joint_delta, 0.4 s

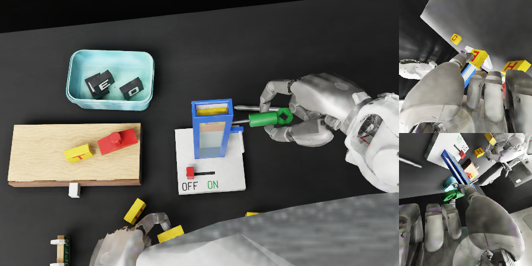R joints 95 -58 -30 110 -74 -25 -15, 414 -95 184, 5 61 -79, -100 8 0, 16, tips -42 -84 194, -42 -109 196, -24 -79 96, -4 -83 91, 16 -88 80. L joints 21 -56 14 106 -104 -44 -17, 272 92 60, 22 -69 -68, 95 31 0, 13, tips -40 83 193, -41 105 194, -25 76 99, -5 79 94, 14 82 84. Camera 191 54 871, 31 -5 -95, -17 -99 0

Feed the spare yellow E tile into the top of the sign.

R500500500500500500500494t500501500i500501500l500500500 L478493528514490513497497
